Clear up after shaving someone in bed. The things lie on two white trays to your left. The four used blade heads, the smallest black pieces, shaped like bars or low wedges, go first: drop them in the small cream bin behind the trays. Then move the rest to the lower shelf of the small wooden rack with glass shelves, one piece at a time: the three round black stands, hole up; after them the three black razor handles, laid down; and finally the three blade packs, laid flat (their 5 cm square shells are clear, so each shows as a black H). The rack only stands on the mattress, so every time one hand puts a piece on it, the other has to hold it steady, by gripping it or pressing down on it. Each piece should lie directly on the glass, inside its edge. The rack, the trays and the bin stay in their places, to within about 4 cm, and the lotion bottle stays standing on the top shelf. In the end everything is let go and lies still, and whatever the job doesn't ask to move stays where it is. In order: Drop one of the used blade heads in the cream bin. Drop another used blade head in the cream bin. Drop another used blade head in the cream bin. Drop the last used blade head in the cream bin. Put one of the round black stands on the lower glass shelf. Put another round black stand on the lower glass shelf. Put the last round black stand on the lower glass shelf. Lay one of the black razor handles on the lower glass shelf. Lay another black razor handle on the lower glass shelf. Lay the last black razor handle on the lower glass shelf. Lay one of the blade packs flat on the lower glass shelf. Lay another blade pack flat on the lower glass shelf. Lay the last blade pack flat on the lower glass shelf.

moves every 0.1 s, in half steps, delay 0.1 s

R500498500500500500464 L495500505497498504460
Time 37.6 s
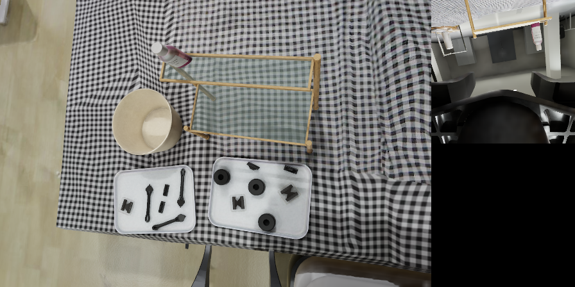C571 R620607216505506600400497505086 L471614225503513599402483505086

R500496500500500500464 L491500509495496509460
R500492502500500500479 L480506521484492518470
R500488502 L470508530479488527489
R500486502 L457514540472486534500
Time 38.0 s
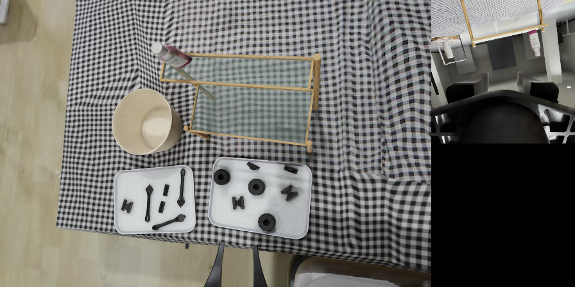C571 R620607216505506600400497505051 L469618226499522598403477505043

R500486502 L448510547469488538500
R500486502 L440514552467490539500
R500486502 L436522555466492537500
R500486502 L432536551464496533500
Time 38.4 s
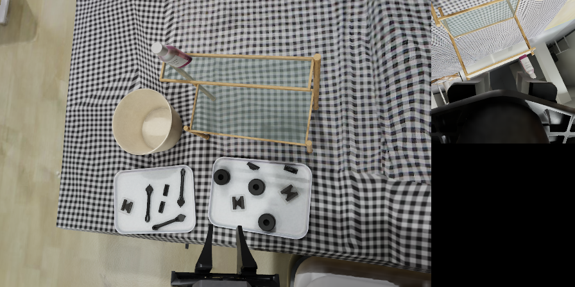C571 R620607216505507600400497505051 L459628232485547587410457507041

R500486502 L430546549464498531500
R500484502 L427560542461500527500
R500484502 L424568536461500525500
R500484500 L422582524460500521500
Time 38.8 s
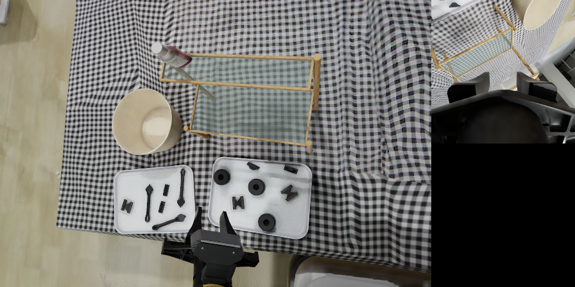C571 R620607216505507600400496506051 L450640235479565573417449521041

R500484500 L421594516460502517500
R500484500 L428604501461504513500
R500484500 L432612491461506509500
R500484500 L442622473460508505500
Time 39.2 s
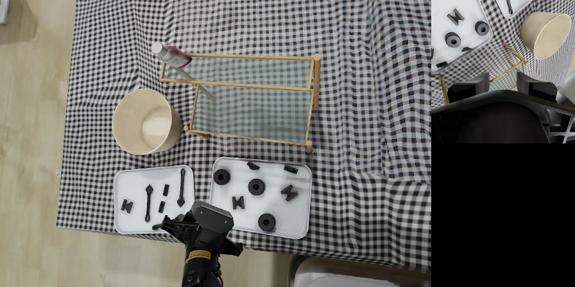C571 R620607216505507600400496506051 L439663233476583550422453541041

R500484500 L451628462460510501500
R500484500 L464620454466510498500
R500484500 L476608451469510496500
R500484500 L483576464477506497500
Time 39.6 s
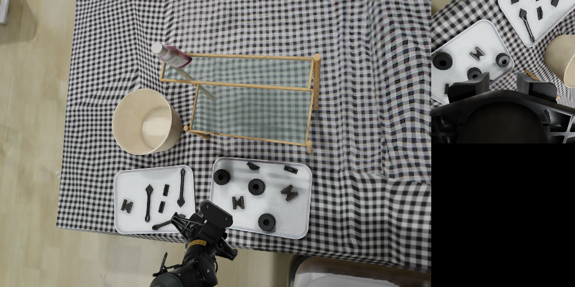C571 R620607216505507600400496506051 L435683225481593533424465555041

R500484500 L489550475486504498500
R500484500 L491520491494500501500
R500484500 L490504501
R500484500 L489494505
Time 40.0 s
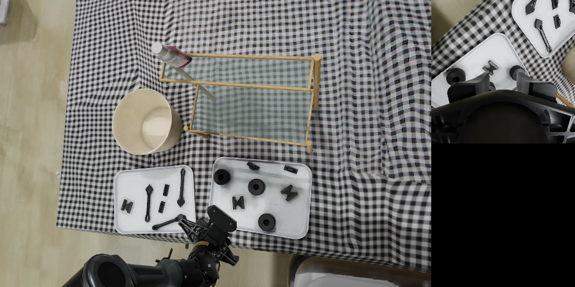C571 R620607216505507600400496506051 L435692220483595526426471560041

R500484500 L491492505
R498484500 L491492505
R498484500 L491492505
R500484500 L491492505
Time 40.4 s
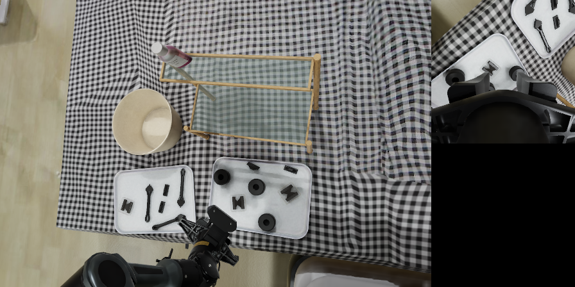C571 R620607216505507600400496506051 L435693220483595526426470560041

R500484500 L491492505
R500484500 L490492503
R500484500 L494492503
R500484500 L498494500
R500484500 L498496500
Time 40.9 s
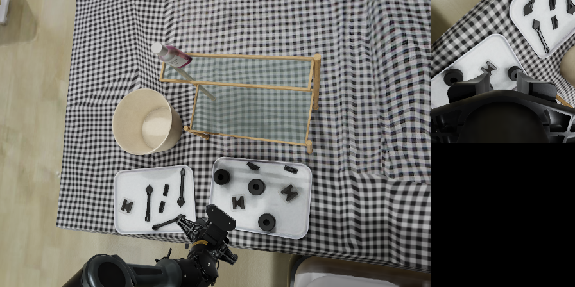C571 R620607216505507600400496506051 L434692221482595526426470560041

R500484500 L496496501
R498484500 L498496500
R498484500 L498496502
R500484500 L498496500
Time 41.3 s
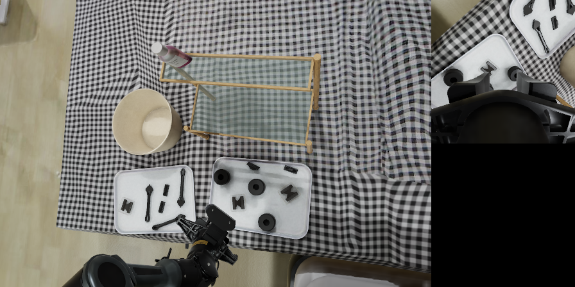C571 R620607216505507600400496506051 L434692221482595526426470560041

R500484500 L498496500
R500484500 L498496500
R500484500 L498496500
R500484500 L498496500
R500484500 L486502502498496496500
R500484500 L474510501496496497500
R500484500 L440528508493490495500
R500484500 L415542511491486493500
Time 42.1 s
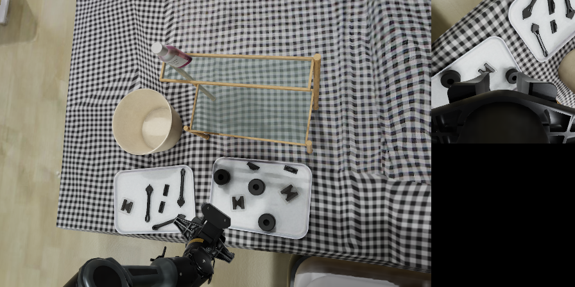C571 R620607216505507600400496506051 L429694221482595524423471557041

R500484500 L387558514489480489500
R498484500 L373564516486478486500
R498484500 L363566516488474483500
R500484500 L361564516488474483500
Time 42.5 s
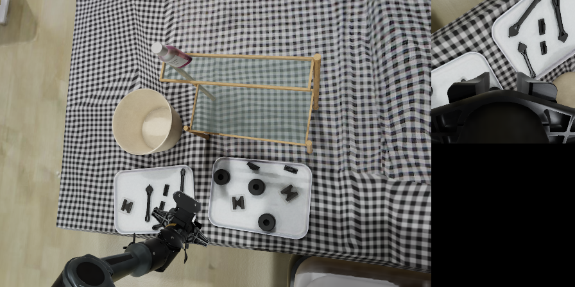C571 R620607216505507600400496506051 L407705225485597516414479546041

R500484500 L359558514490472481500
R500484500 L359554516490472481500
R500484500 L373546514492476483500
R500484500 L389538514492478485500
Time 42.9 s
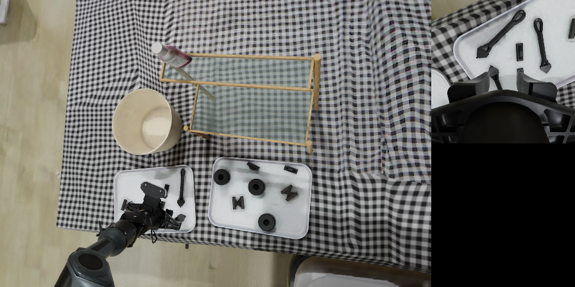C571 R620607216505507600400496506051 L383718228491599509406488533041

R500484500 L422532508494484487500
R500484500 L446530507497488490500
R500484500 L469528506498494496500
R498484500 L477526509
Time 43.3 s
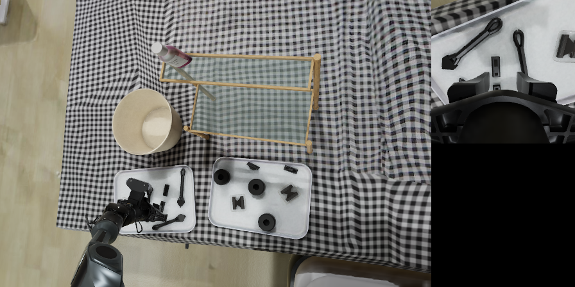C571 R620607216505507600400496506051 L373728229495600507404494527041

R498484500 L481512508500498502500
R498484500 L483498508500502502500
R500484500 L483484506500502502460
R500484500 L483476508502502502460
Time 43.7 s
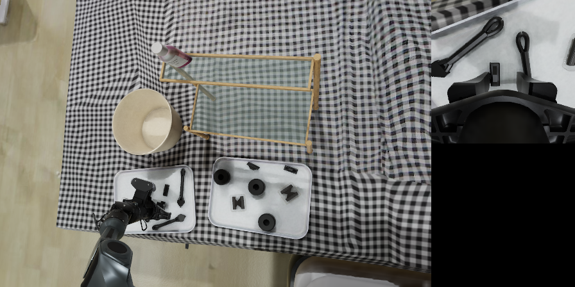C571 R620607216505507600400496506051 L373734230496600506404494526026

R500484500 L483456506502502504475
R500484500 L485440506501500504495
R500484500 L495420505
R500484500 L501402506502498504500
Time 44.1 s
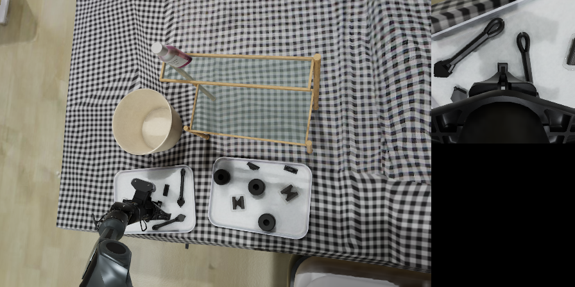C571 R620607216505507600400496506051 L374731229496600506404495527005

R500484500 L516392500507500511496
R500484500 L526390495510500517496
R500484500 L535388489511502523496
R500486500 L539386487513504525496
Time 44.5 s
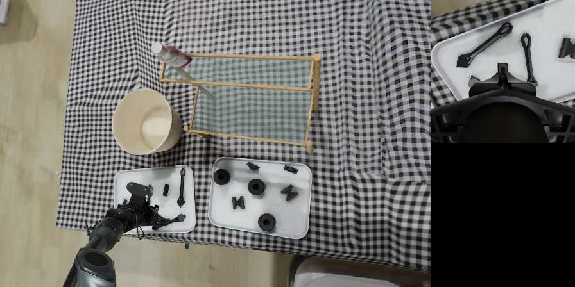C571 R620607216505507600400496506051 L379719226493599508404491526005

R500486500 L527406492511504523496
R500486500 L516428498508504519496
R500486500 L503454506506502513496
R500486500 L497468508505502507496
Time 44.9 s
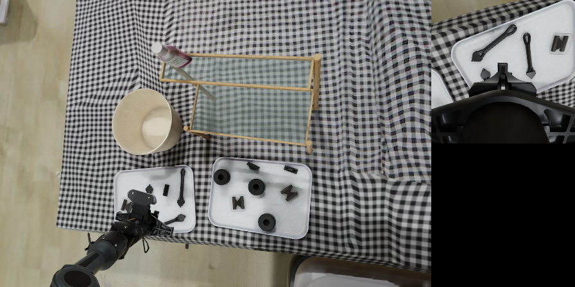C571 R620607216505507600400496506051 L384707223484598512405481526005

R500484500 L493474511503502506496
R500484500 L491476511503502506496
R500484500 L493480507502500504496
R500484500 L497486504
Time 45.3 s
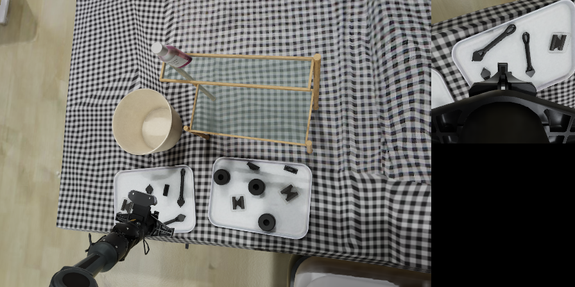C571 R620608216505508600400496506051 L385707223483598513406480527005

R500484500 L497486504
R500484500 L497484504
R500484500 L497484504
R500484500 L495484505
R500486500 L495484507
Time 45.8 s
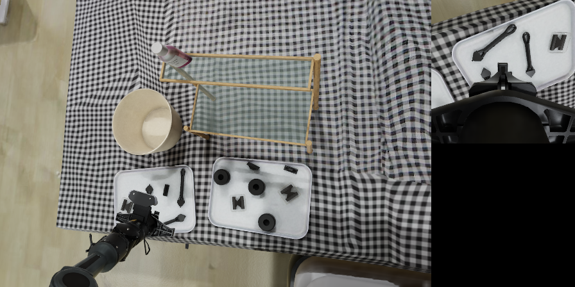C571 R620607216505508600400496506051 L385707223483598513406480527005

R500490500 L495484507
R500494500 L495484505
R500494500 L495484505
R500494500 L495484507
R500494500 L495484507
R500494500 L495484505
R500494500 L495484505
R500494500 L495484507
R500494500 L495484507
R500494498 L495484505
R500494498 L495484507
R497480504 L490474519504494501496
R495466509502496500500 L486464534506490501496
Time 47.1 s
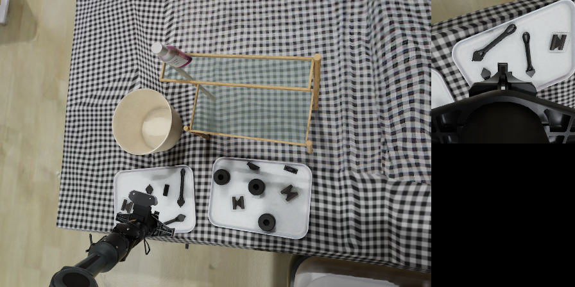C571 R620606216505507600400496506051 L385707223483598513406480526005

R483434526504492512500 L483448569512478500496
R475406542505488524500 L476430598518466500496
R462382567507484537500 L474414630524454499496
R452370585508480545500 L475404648528444496496
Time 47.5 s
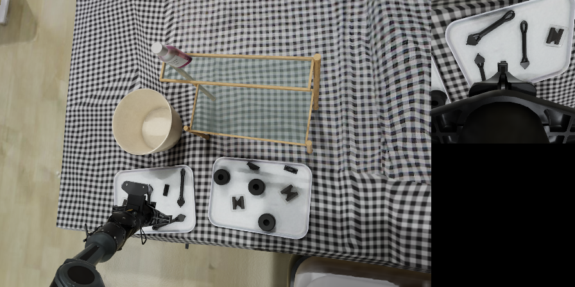C571 R617596221500508600400491501051 L384703232482597515403480513005

R441378602506478550500 L478410662529438492496
R432388612506478550500 L479418668531436490496
R431410608504478546500 L477430670533434488496
R432426599503480542500 L479442670534432486496
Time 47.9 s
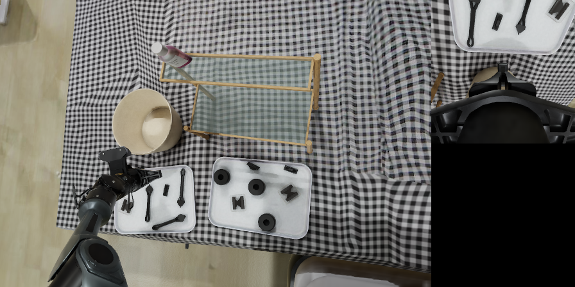C571 R607578239488505599407465491051 L380694258480595522404485477005

R446448569504484530500 L480446656532436486496
R459462544505488522500 L482444643530442486496
R478470515505492511500 L483444607523458491536
R490472499507496505500 L486444578520470495536
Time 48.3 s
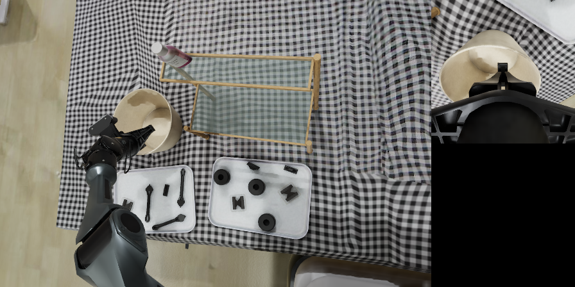C571 R599575253480506598415449486051 L378693281479594527417498444010

R497472490508498501500 L485446552516484502525
R498472488508498499500 L483448539513492506506
R500478488508498499500 L486444514509504509508
R500482488506500499500 L491438493504512512508
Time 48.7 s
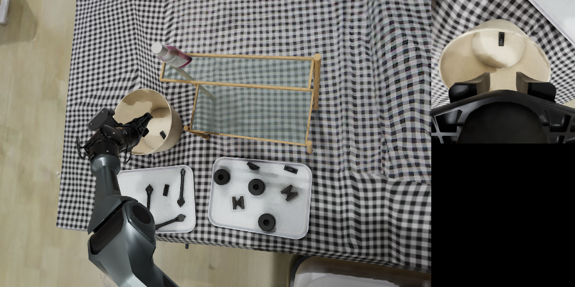C571 R598574254479506598416448485051 L378695285480594527423502436042

R500482486506500501500 L504440449496526515500
R502482488506500499500 L511440416490538517500
R502484488506500501500 L521454382484550518500
R500482486506500501500 L527470361482558516500
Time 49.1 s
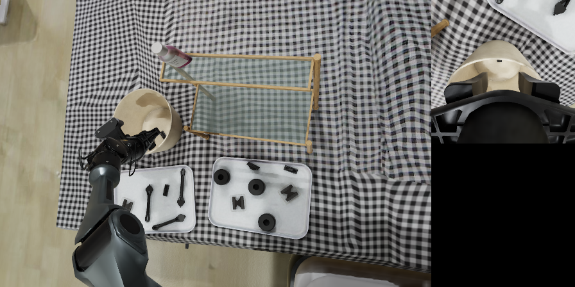C571 R598574254479506598416448485051 L383695273483596522414497449047

R500482486506500499500 L530496353480562515500
R502484486 L534516353479562513500
R502484486 L533532365483556508500
R502484486 L535542377484552504500
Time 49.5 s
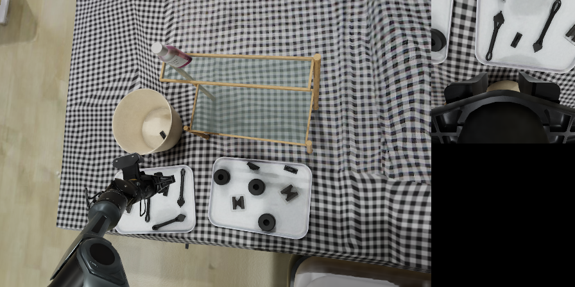C571 R598574254479506598416449485051 L393701242489598513402491484047

R502484486 L521528413490540503500
R502484486 L513516444494526503500
R502484486 L503502475499514504500
R502484486 L497492494501506504500
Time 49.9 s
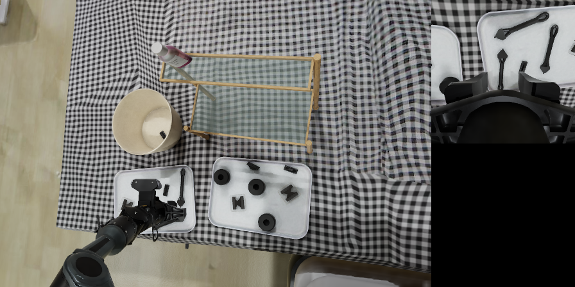C571 R598574254479506598416449485051 L396705231491599511400491502047

R502484488 L496488501
R502484488 L498488500
R502486488 L498488500
R500484486 L498488500
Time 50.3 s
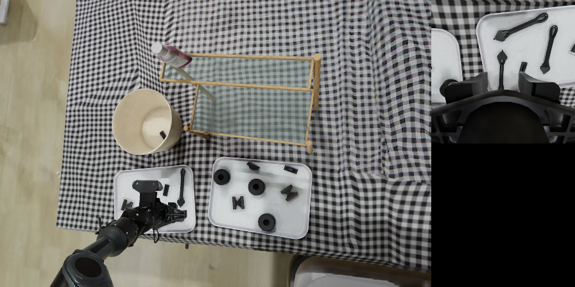C571 R598574254479506598416449485051 L396706230490599511401490503047

R500484486 L498488500
R502484488 L498488500
R502486488 L498488500
R502484488 L498490502
R500484488 L498494502
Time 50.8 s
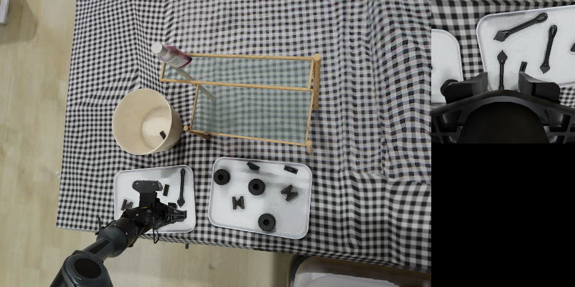C571 R598574254479506598416449485051 L396705230490599511401490504047

R500484486 L498496500
R500486488 L498494500
R502486488 L498494500
R502484488 L498496500
R502484488 L498496500
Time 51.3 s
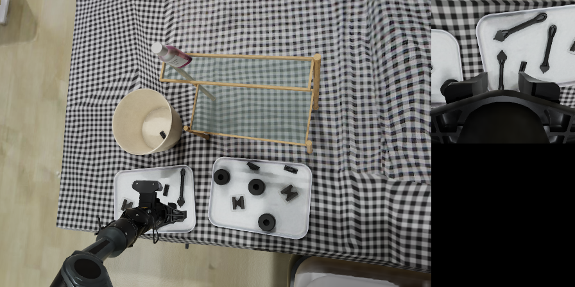C571 R598574254479506598416449485051 L396705230490599511401490504047

R500486486 L498496502
R500486486 L498496500
R500484488 L498494500
R502484488 L498496502
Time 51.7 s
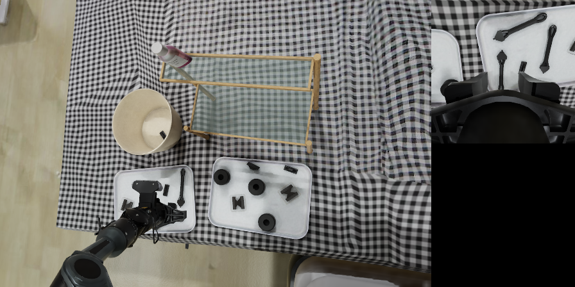C571 R597574254479506598416449485051 L396705230490599511401490504047

R502486488 L498496502
R494482499505498507500 L491508507
R487478510504496512500 L484520514498500498500
R469472528504492518500 L458546534
R455466540505488520500 L438566548498498496500
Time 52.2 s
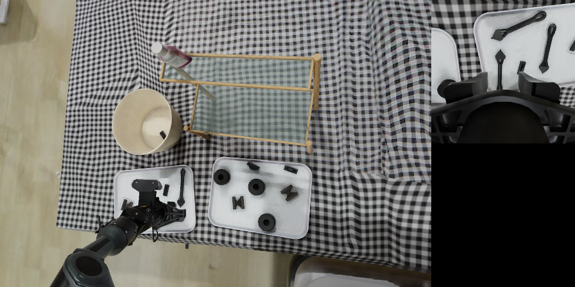C571 R596574256478506597418445485051 L394707232490599511401489504047

R456468536506488515500 L426580556497498494500
R465472527507490511500 L425582558497498494500
R479474509507494505500 L443574546
R490472497508496503500 L460564533
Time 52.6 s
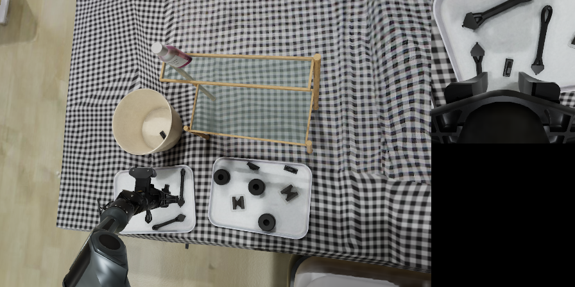C571 R590574264473505596423439482051 L381724241492599510400491504047

R495470491508498501500 L476552521
R497470490508498501500 L482544516502498500500
R498472488508498499500 L487528512
R500476488506498497500 L489516509502500502500
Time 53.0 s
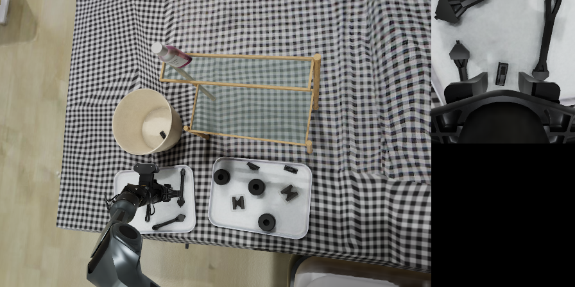C571 R589574264473505596423438481051 L379733242492599509400492504047

R500476488506500499500 L489500509502500502460
R501476490506500499500 L489496509502500502460
R503476490506500499500 L491480507502500502468
R503476490 L491464507502500502487
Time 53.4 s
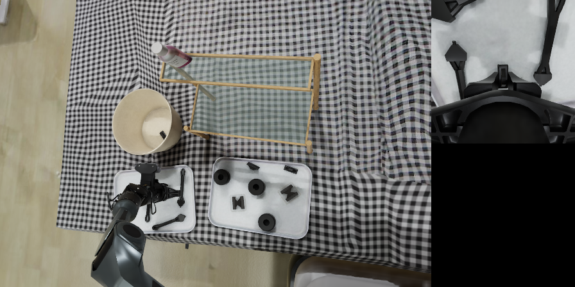C571 R589574264472505596423440481051 L379735243493599509400492504014

R503476490 L495436505502498504487
R501476490 L495410505505496505487
R501476490 L504392499509498511490
R501474490506500501500 L515386494512502515490
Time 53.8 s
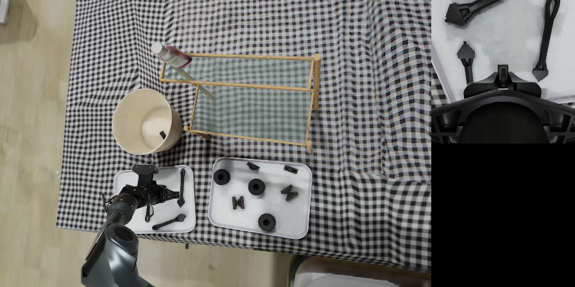C571 R589574264472505596423439481051 L381727241493599509400492504014

R503476490 L527384487512504519490
R503476490 L530384484515502520490
R503476490506500499500 L521406491512502519490
R503476490506500499500 L512428498512502515490
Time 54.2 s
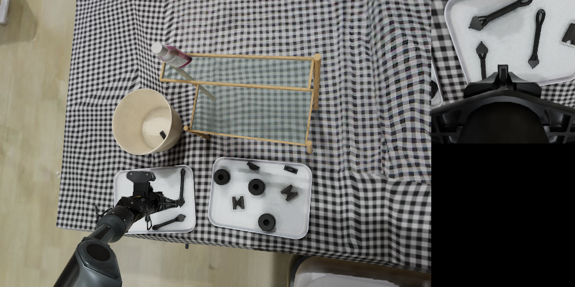C571 R589574264472505596423439481051 L386710237486598514401485504014

R503476490506500499500 L504462503507500507490
R501476490506500501500 L501484504502498502490
R501476490506500501500 L497492506
R503476490506500499500 L497494506
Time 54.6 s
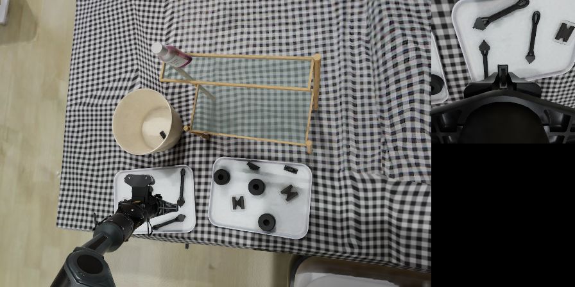C571 R589574264472505596423439481051 L388705236483597516402482504014

R503474490506500499500 L497494506
R503474490506500501500 L497492506
R500474488506500501500 L497492506
R502476488 L497494506
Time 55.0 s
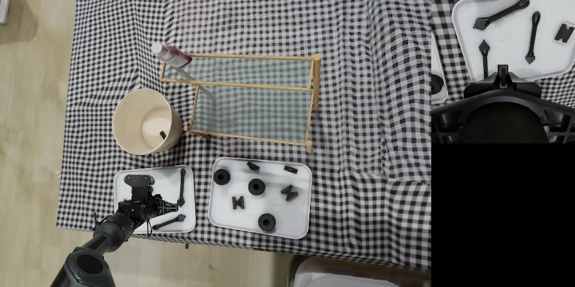C571 R589574264472505596423440481051 L388705236483597516402482503014

R502476488 L497492506
R503476490 L497492506
R503476490 L497492506
R502476488 L497494506
R502476488 L497492506
R502476488 L497494506
R503476490 L497494506
R503476490 L492484519504496501490
R503476490 L490474534506492501490
R503476490 L482454567512478498490
R503476490 L474436598518468498490
R501476490 L472426631524454495490
R501476490 L473424649527446492490
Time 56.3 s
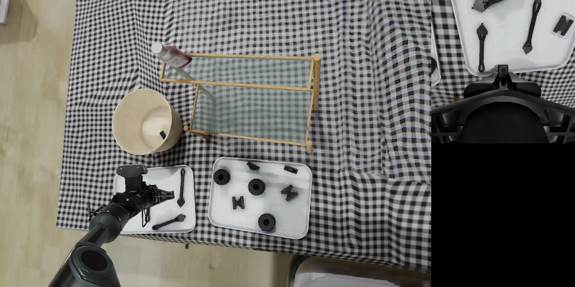C571 R589574264472505596423440481051 L385699248482596519402484488014

R503476490 L470432663529438488490
R503476490 L469444669530436486490
R503476490 L473460655528440486490
R503476490 L476468640528446486490
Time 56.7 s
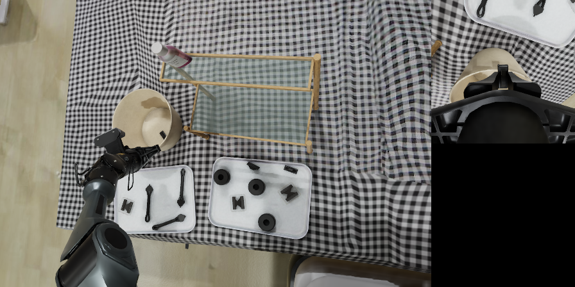C571 R589574264472505596423440481051 L381692271479595525410492457014

R503476490 L479472605523460491527
R501482492 L482470577518472496527
R499490494 L484472550514484500520
R500496498 L484472536513492504500
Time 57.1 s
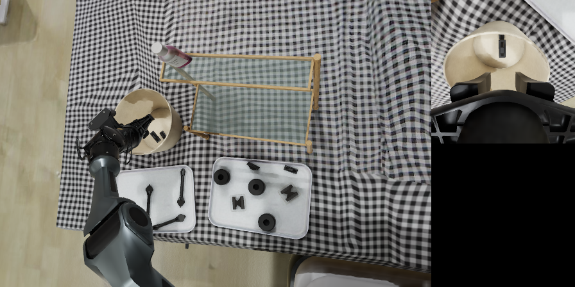C571 R589572263472503596423440479051 L379693285479594528422501438038

L496468515511498505500
L506460501509498505500
L535464471511494505500
L558468450512490502500
